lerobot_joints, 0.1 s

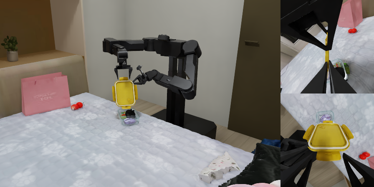R joints -91 35 92 -105 -91 -18 74, 448 -86 284, 14 20 -97, 79 -62 -1, 81. L joints 50 -23 -87 119 -1 39 -62, 408 -29 249, 86 -44 -27, -51 -66 -55, 4. Camera 1700 1211 818, -70 -63 -34, -67 74 0
{"right_j1.pos": -91.2, "right_j2.pos": 35.1, "right_j3.pos": 92.2, "right_j4.pos": -104.5, "right_j5.pos": -91.4, "right_j6.pos": -17.6, "right_j7.pos": 74.1, "right_grip.pos": 81, "left_j1.pos": 49.7, "left_j2.pos": -23.4, "left_j3.pos": -87.1, "left_j4.pos": 119.0, "left_j5.pos": -0.8, "left_j6.pos": 38.6, "left_j7.pos": -61.6, "left_grip.pos": 4}

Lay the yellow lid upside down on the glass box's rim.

{"right_j1.pos": -94.2, "right_j2.pos": 36.6, "right_j3.pos": 92.5, "right_j4.pos": -105.4, "right_j5.pos": -94.2, "right_j6.pos": -16.9, "right_j7.pos": 74.1, "right_grip.pos": 82, "left_j1.pos": 49.6, "left_j2.pos": -23.7, "left_j3.pos": -87.0, "left_j4.pos": 119.4, "left_j5.pos": -0.7, "left_j6.pos": 38.7, "left_j7.pos": -61.5, "left_grip.pos": 0}
